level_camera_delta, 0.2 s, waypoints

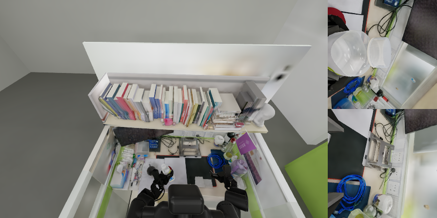R 423 1100 386, -19 58 79, 97 1 22, 107. L 36 1145 390, 52 32 79, 80 -51 -32, 68. Camera 1322, 0 71 70, 100 1 0

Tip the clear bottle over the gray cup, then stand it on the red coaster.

L481499504491491487459
